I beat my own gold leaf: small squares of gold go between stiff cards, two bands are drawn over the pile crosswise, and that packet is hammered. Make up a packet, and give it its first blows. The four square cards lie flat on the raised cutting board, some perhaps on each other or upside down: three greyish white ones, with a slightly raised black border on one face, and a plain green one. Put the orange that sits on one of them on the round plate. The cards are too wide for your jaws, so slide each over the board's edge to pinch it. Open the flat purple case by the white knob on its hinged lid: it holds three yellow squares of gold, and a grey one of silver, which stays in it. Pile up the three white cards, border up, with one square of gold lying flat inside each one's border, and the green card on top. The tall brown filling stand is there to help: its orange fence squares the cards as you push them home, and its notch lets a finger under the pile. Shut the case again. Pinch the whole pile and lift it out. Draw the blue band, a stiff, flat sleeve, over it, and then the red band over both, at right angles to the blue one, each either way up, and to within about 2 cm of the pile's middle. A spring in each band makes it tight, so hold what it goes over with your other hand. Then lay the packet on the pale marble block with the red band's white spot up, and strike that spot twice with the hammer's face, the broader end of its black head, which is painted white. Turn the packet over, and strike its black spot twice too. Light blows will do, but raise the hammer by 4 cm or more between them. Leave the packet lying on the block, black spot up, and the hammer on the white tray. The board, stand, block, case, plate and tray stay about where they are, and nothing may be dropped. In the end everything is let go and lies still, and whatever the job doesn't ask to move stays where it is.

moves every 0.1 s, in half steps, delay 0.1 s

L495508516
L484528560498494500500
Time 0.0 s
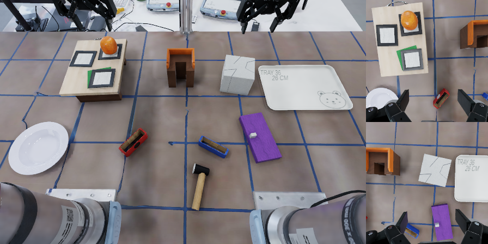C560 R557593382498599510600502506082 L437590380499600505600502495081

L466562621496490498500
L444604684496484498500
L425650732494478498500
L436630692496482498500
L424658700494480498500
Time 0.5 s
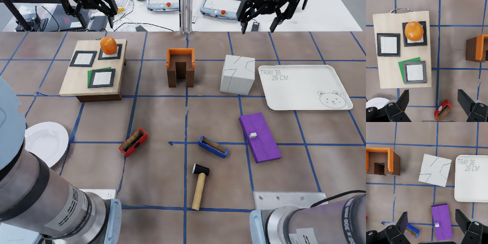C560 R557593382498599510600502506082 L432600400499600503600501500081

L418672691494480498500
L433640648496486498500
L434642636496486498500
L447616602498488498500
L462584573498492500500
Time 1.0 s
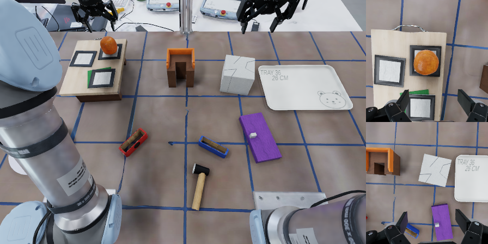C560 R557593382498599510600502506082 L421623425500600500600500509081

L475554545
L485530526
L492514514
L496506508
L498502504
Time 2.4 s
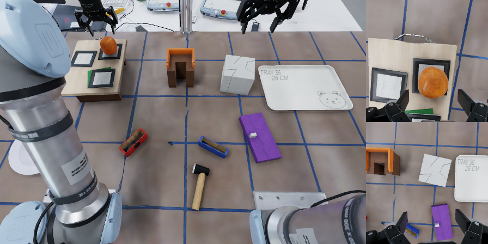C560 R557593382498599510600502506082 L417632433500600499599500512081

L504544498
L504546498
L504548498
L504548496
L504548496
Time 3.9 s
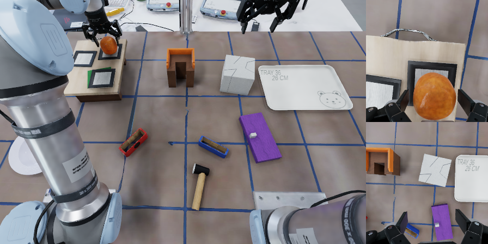C560 R557593382498599510600502506082 L418645433500600500599500512076

L502500498500500500460
L502502496500500500460
L502502496498500500460
L502502496498500500460
L500502496498500500460
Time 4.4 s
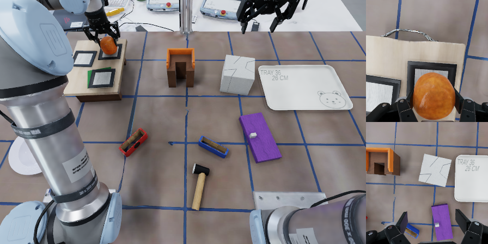C560 R557593382498599510600502506082 L418645433501600500599499512060

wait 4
L500498498
L500496498
L500486498
L502478498
L500468500
L500460502
L500452502
L500448502
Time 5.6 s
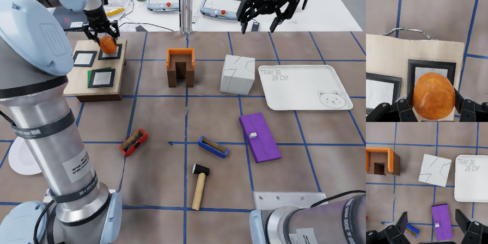C560 R557593382498599510600502506082 L418643432501600498599499512060

L500448502
L500450502
L500456502
L500464502
L500472500
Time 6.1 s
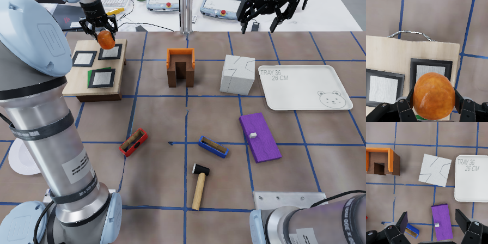C560 R557593382498599510600502506082 L418637433501600499599499512060

L500480500
L500484500
L500486502
L500488502
L500490502
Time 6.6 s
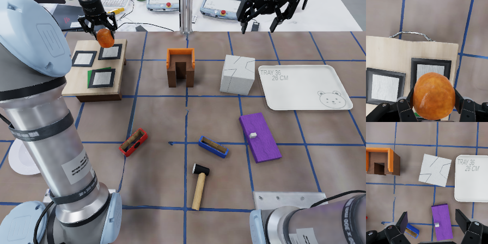C560 R557593382498599510600502506082 L418635432501600499599499512060

L500492500
L500496500
hold
hold
hold
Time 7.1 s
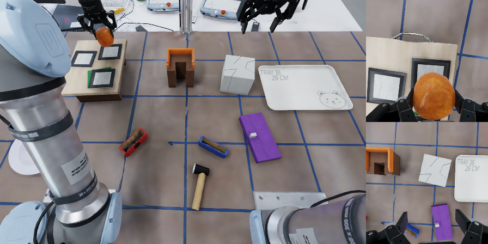C560 R557593382498599510600502506082 L418634433501600499599499512060

hold
L492502496
L467502481500496500490
L427502460500490500490
L380504428500484500490
L337506393500478500490
L305510356500472500490
L342510377500476500490
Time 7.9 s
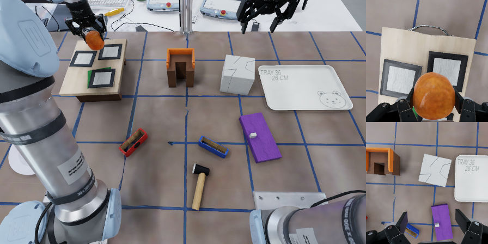C560 R557593382498599510600502506082 L405634425501600499598500518060

L331516347500472500490
L328524314500468500490
L363522346500474500490
L358530309500470500490
L365540280500466500490
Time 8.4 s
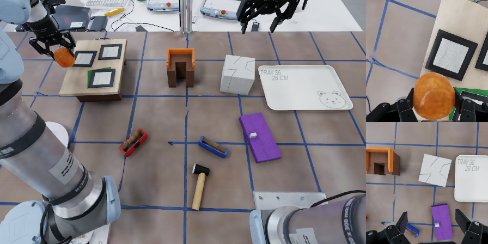C560 R557593382498599510600502506082 L379636402500600500595500532060

L398536319500472500490
L405546289500468500490
L419558269500464500490
L442550314500472500490
L454560296500470500490
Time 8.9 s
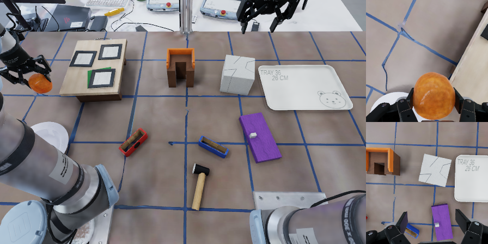C560 R557593382498599510600502506082 L363642372500600500588500547060

L473568293500468500490
L487578285500466500490
L503582292500466498490
L514580314500470498490
L521570349500474498490
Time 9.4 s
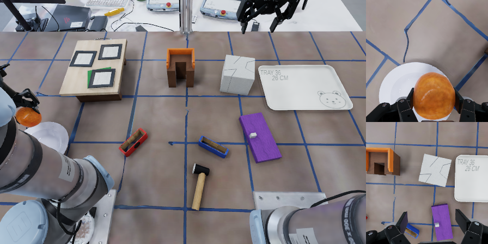C560 R557593382498599510600502506082 L358652341500600500579500561060

L522554391500482500490
L516536430500488500490
L511522460500494500490
L507514478
L504508488
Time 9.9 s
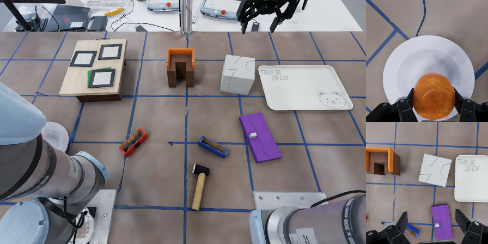C560 R557593382498599510600502506082 L361659325500600500573500568060

L502506494
L500504496
hold
hold
hold
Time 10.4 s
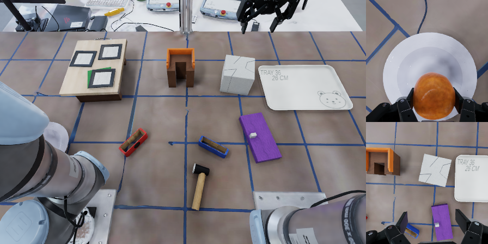C560 R557593382498599510600502506082 L361660324501600500573500569060

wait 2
L500502502
L500506502
L498514502
L498522502
L498530500
L496536500
L496538500
L496538500
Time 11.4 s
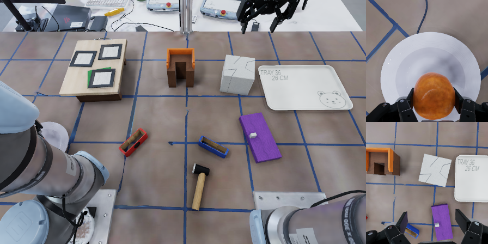C560 R557593382498599510600502506082 L360663324501600500573500569060

L496536500
L496534500
L498530500
L498526500
L500520498
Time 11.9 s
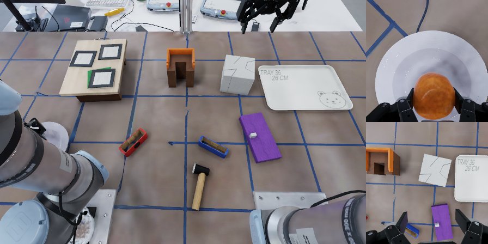C560 R557593382498599510600502506082 L360668324501600500573500569060

L500514498
L500510498
L500506500
L500504500500498500522
L500502500500498500522
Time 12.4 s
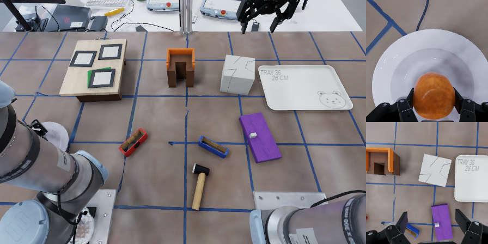C560 R557593382498599510600502506082 L360671324501600500573500569060

L502500500500498500522
L502500500500500500522
L502500500500500500520
L500500500500500500506
hold
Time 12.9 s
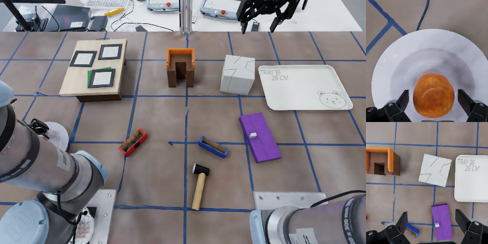C560 R557593382498599510600502506082 L360671324501600500572500569082

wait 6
L500496500
L500492500
L500484500
L500476500
L500468500
L500464500
L500460500
